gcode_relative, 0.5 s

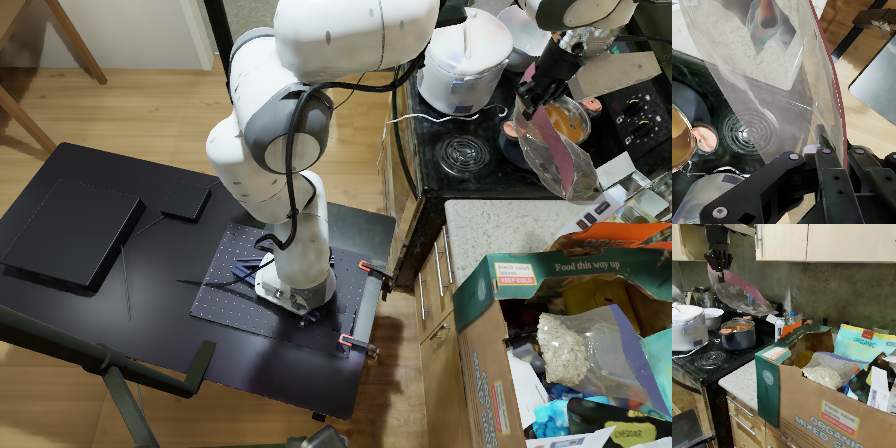R 391 270 960, 0 6 -100, -83 -56 -3, 6. Camera 161 -354 1513, -12 47 -88, 97 24 0

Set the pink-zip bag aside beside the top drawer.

G91 G1 X0.1 Y-0.3 Z-0.6 A-0.2 B-0.1 C0.1 S0.4
